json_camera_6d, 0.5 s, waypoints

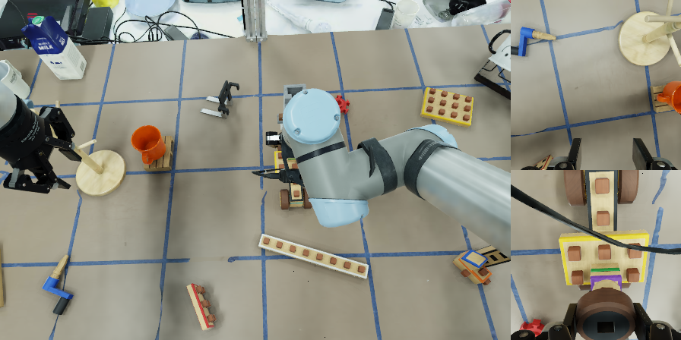R 95 -60 752, 6 5 100, -100 1 6, 51. L -320 1 561, 5 42 91, 15 -90 41, 49. Camera 802, -5 -42 -91
{"right": {"position": [0.095, -0.060, 0.752], "rotation": [0.004, 0.999, -0.052, -0.998, 0.007, 0.056], "gripper": 0.051}, "left": {"position": [-0.320, 0.001, 0.561], "rotation": [-0.987, -0.116, 0.110, 0.152, -0.901, 0.406], "gripper": 0.049}}

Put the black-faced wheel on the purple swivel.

{"right": {"position": [0.091, -0.061, 0.755], "rotation": [0.027, 0.998, -0.053, -0.999, 0.030, 0.044], "gripper": 0.011}, "left": {"position": [-0.320, 0.001, 0.561], "rotation": [-0.987, -0.116, 0.110, 0.151, -0.902, 0.405], "gripper": 0.049}}
